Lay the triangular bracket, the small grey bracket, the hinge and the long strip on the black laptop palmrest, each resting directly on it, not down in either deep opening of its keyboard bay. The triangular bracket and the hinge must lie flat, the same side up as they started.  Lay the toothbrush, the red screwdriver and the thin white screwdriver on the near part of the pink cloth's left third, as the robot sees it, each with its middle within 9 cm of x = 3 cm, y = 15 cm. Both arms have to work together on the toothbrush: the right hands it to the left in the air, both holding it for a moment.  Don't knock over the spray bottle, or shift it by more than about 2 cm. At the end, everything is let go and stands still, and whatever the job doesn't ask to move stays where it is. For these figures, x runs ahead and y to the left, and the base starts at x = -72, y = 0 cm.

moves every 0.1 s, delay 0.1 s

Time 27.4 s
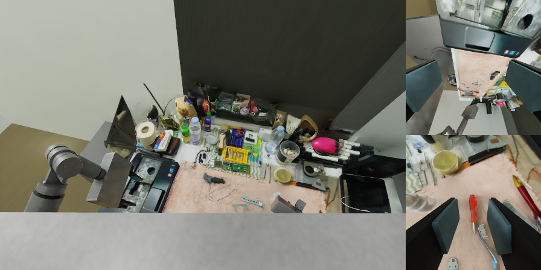C556 R589695297535582545578501437034e590627208 L441672304540591496509500600083e399632251 E500556

R499539500e505504510
R501532498500499500500e505503508
R501512499e503501503
hold
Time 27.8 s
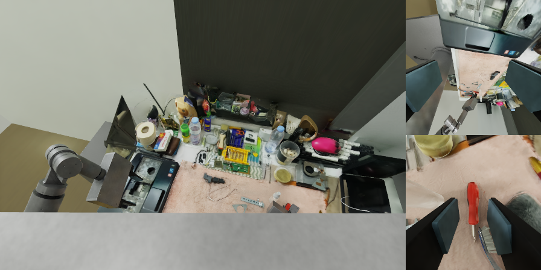C556 R588709296535582545579501438034e592628212 L441672304540591496509500600083e399632251 E500556

hold
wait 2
R501502501499499500500
R501503502
R502503503500499500500
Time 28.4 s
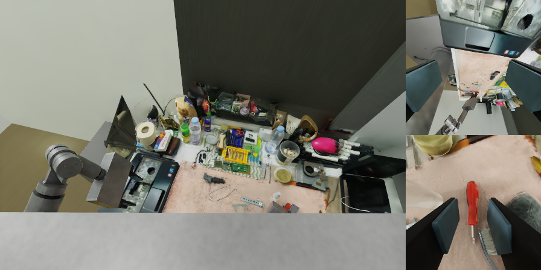C556 R588709296534583545579500439034e592628212 L441672304540591496509500600083e399632251 E500556

R502504503
R501504502
R500504500e508502505
R500505500e509502505
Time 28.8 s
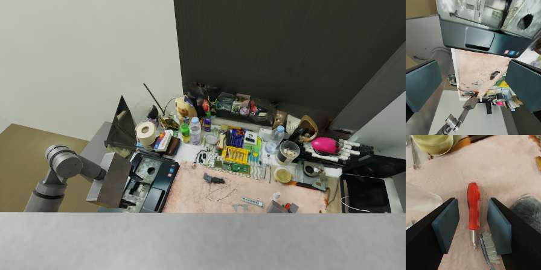C556 R589710297534583545580500440034e593629213 L441672304540591496509500600083e399632251 E500556

R501505501
R500504500
R500504500
R500505500
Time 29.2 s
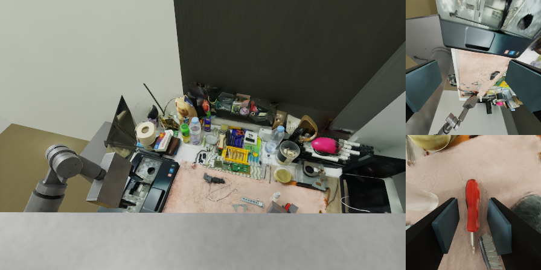C556 R589713297534583545580500439034e595629215 L441672304540591496509500600083e399632251 E500556

R500505500
R500503500
R500502500
R500501501500499500495
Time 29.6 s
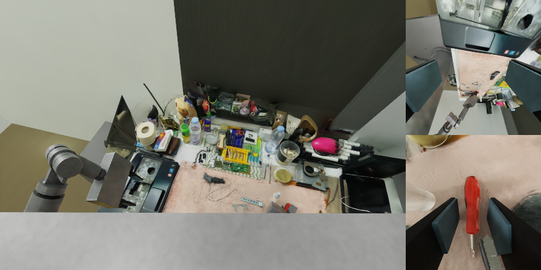C556 R589714297534583545580500440034e595629215 L441672304540591496509500600083e399632251 E500556

R499501500500499500495
R500501500500500500493
R500500500500500500493
R500500500500500500493
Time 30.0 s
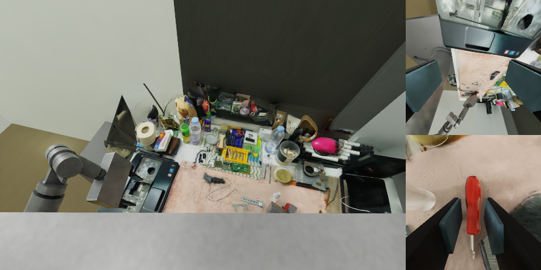C556 R589714297534583545580500440026e595629216 L441672304540591496509500600083e399632251 E500556

R500501500500500500493
R500501500500500500493
R500500500500500500493
R500500500500500500493
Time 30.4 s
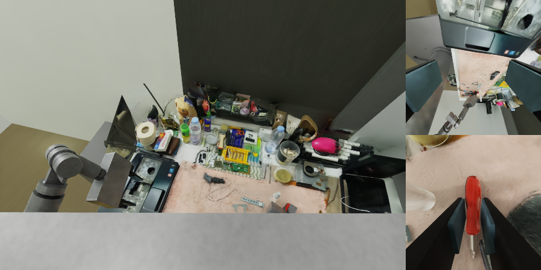C556 R589714297534583545580500440018e595629216 L441672304540591496509500600083e399632251 E500556

R500501500500500500495
R500501500500500500495
R500495500500500500506
R500490500
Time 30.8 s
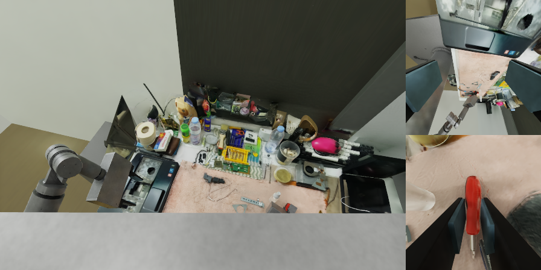C556 R589714297534583545580500440018e595629215 L441672304540591496509500600083e399632251 E500556

R500490501
R500492500e506500500
R500496500e506501501
hold
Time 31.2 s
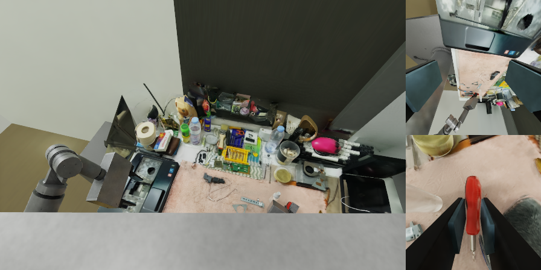C556 R589710297534583545580500440018e596629215 L441672304540591496509500600083e399632251 E500556

hold
hold
R495493494e500499494
R484477480e498495483
R477466469e497492475
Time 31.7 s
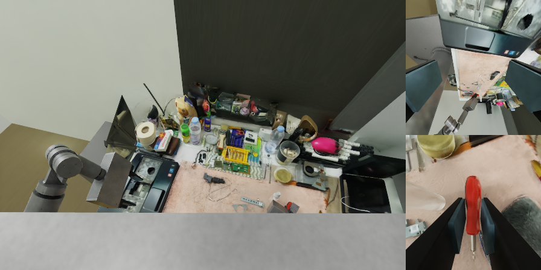C556 R587706295534582545580500440018e597629213 L441672304540591496509500600083e399632251 E500556

R481473474e498493480
R492490489e499497491
R499499498
hold
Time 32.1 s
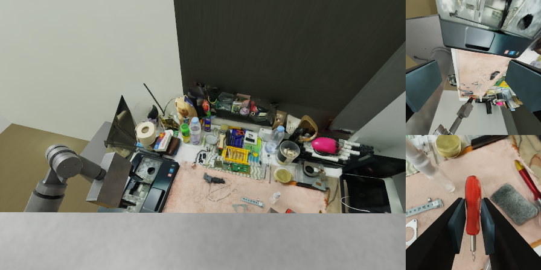C556 R581698287533583545581500441018e596626207 L441672304540591496509500600083e399632251 E500556

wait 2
R493501503500498501500e500501502
R474503512500490503500e500504510
R451503523500481506500e501507521
R431502529499472507500e501509531
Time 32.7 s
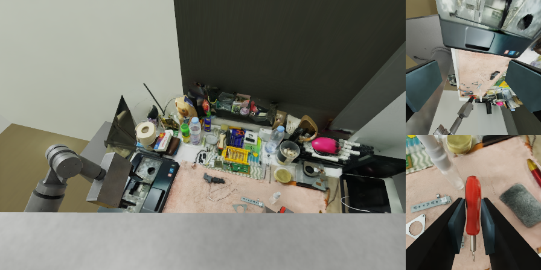C556 R577698289529583547584502446018e596627208 L441672304540591496509500600083e399632251 E500556

R415499529500465507500e500510539
R407495524502460507500e500508545
R406493514503455505500e501506549
R412493503504454502500e500503553
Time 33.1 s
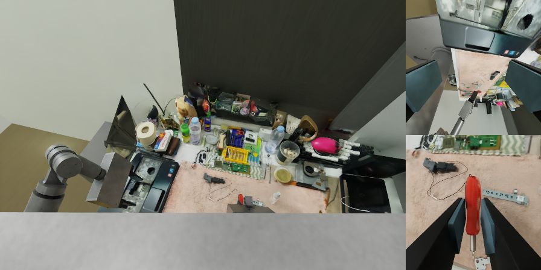C556 R540698300491585552599513496018e596631224 L441672304540591496509500600083e399632251 E500556

R424495494506454500500e499499553
R438499487507456499500e500495551
R455504483506460497500e499492549
R470508484506464496500e499490544
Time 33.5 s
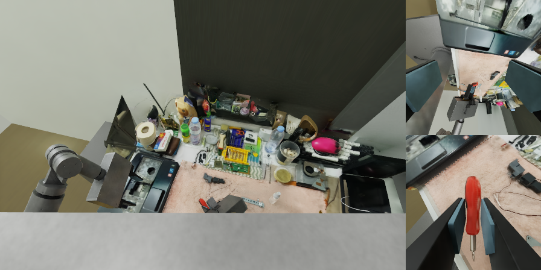C556 R503696296453581536572511569018e596630249 L441672304540591496509500600083e399632251 E500556

R482510486505470496500e500490537
R492510490504476497500e500490530
R498508494504483498500e501492522
R501505498503491498500e500495512
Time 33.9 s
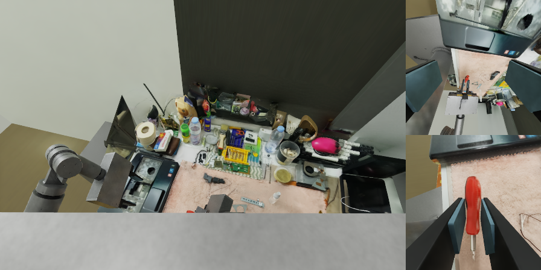C556 R495700290445581520539504592018e595626263 L441672304540591496509500600083e399632251 E500556

R501502500501497499500e499499504
hold
hold
hold
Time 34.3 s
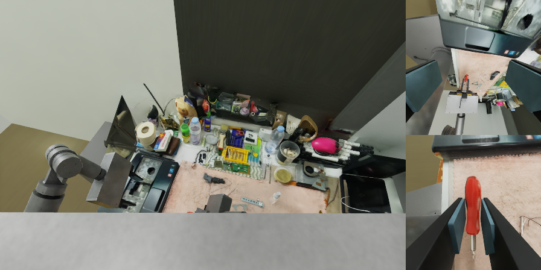C556 R495701290445582518532501595018e595625266 L441672304540591496509500600083e399632251 E500556

hold
R499508500e497502497
R500525500e491504491
R503536498e488506486
R503529496e490505488
R502513498e496502495
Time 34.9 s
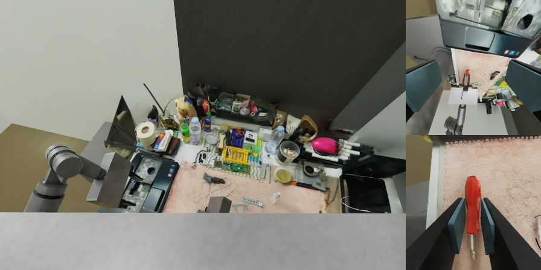C556 R497712290445582518532500595018e593626263 L441672304540591496509500600083e399632251 E500556

R501502500
hold
hold
hold
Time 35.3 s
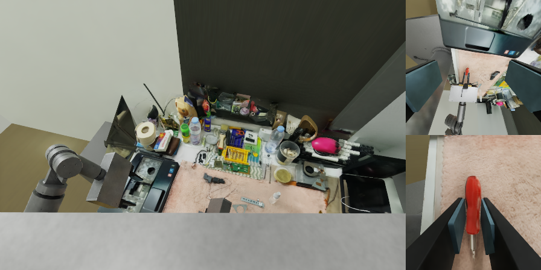C556 R497713290445582518532500595018e592627262 L441672304540591496509500600083e399632251 E500556

hold
R500501500500500500514 L500500500500500500460
R500501500500500500511 L500500500500500500460
L500500500500500500467
L500500500500500500485
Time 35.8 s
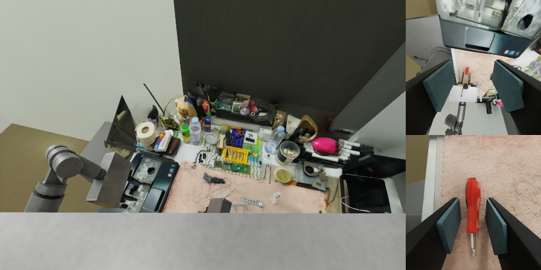C556 R497713290445582518532500595029e592627262 L441672304540591496509500600045e399632251 E500556

L500500500500500500493
hold
hold
hold
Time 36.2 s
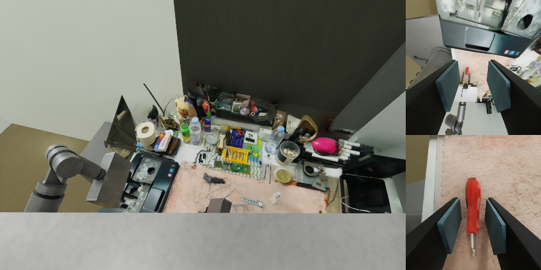C556 R497713290445582518532500595029e592627262 L441672304540591496509500600035e399632251 E500556

hold
R500495500
R499490500
R498493500
R500494501
R500492501
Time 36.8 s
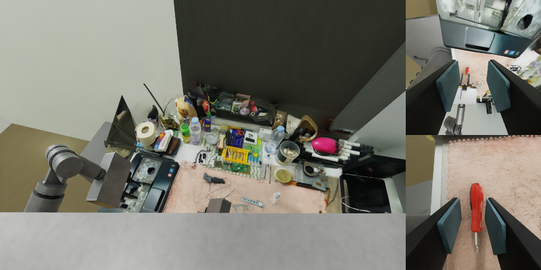C556 R496710289445582517531501595029e593626263 L441672304540591496509500600034e399632251 E500556

R500493501e503497509
R500494500500500500510e503497509
R501494500500500500510 Le507501499
R500494500 Le508501499
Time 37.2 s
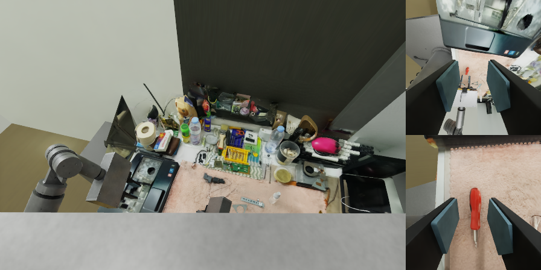C556 R496707289445582517532501595037e594625266 L441672304540591496509500600034e399632251 E500556

R500494501
R500495500
R500496500
R500496500
